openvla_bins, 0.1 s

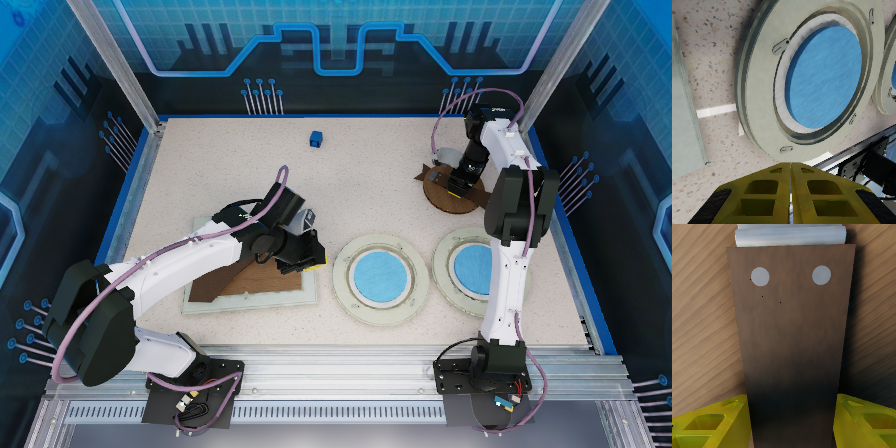R 341 -105 1004, -1 49 87, 54 -73 41, 39. L -33 83 789, 61 37 71, 79 -37 -49, 0. Camera 844, 0 -50 -87

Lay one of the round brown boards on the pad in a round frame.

126 124 119 128 129 129 0 128 128 128 128 128 128 0
